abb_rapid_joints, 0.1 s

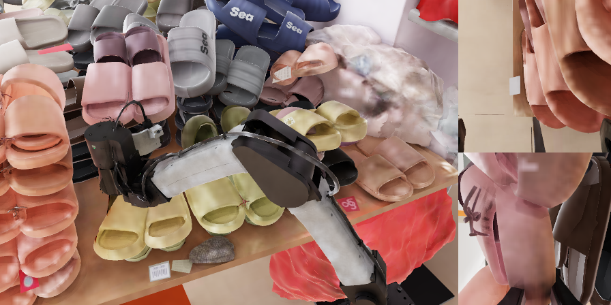R joints 52 125 90 32 55 86, 465 58 233, 100 -6 -3, -4 -11 -99, 16. L joints 13 78 98 -84 7 10, 277 357 302, 45 -1 -89, 2 -100 3, 98. Camera -255 59 729, 71 -27 -65, -35 -94 0
T_ROB_R: MoveAbsJ [51.5,125.3,89.8,32.5,55.0,86.1], vmax, fine, tool0;
T_ROB_R: g_MoveTo 16.4;
T_ROB_L: MoveAbsJ [13.4,78.0,98.1,-84.2,6.6,10.2], vmax, fine, tool0;
T_ROB_L: g_MoveTo 98.2;

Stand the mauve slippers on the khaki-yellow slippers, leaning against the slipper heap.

T_ROB_R: MoveAbsJ [51.0,128.8,89.3,26.3,54.5,92.2], vmax, fine, tool0;
T_ROB_R: g_MoveTo 10.6;
